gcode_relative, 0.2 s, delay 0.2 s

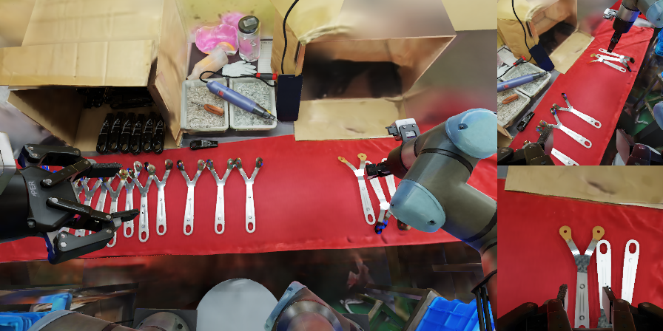R 421 -329 133, 16 1 -99, 16 -99 2, 41. L 274 179 436, 33 -52 -78, -84 -54 1, 71. Camera 177 -1 788, 37 2 -93, 2 -100 -1

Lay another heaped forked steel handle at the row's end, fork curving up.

T1 G91 G1 X6.3 Y-2.1 Z-24.6 A0.0 B0.0 C0.0 S41.1
T2 G91 G1 X0.0 Y0.0 Z0.0 A0.0 B0.0 C0.0 S70.2
